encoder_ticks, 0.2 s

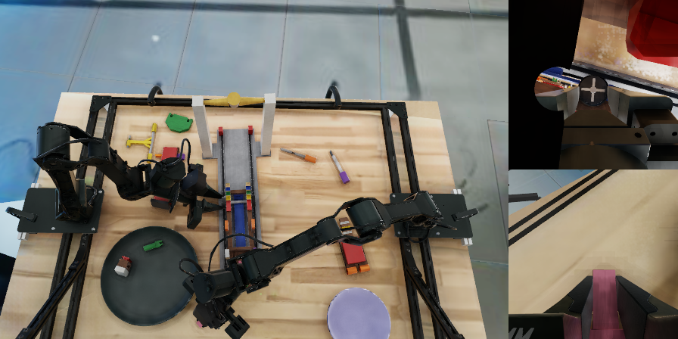R joints 21 143 108 -11 -16 -20, -273 105 23, -50 50 -70, 71 71 0, 16. L joints 18 106 21 55 14 -9, 34 83 32, -8 -87 -49, 96 7 -27, 33. Camera -307 -1 1037, 40 -1 -92, 1 -100 2
2291,3680,3280,1920,1865,1826,16,2255,3249,2286,2670,2212,1944,33

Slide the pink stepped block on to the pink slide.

2289,3654,3297,1873,1858,1816,0,2255,3249,2286,2670,2212,1944,0
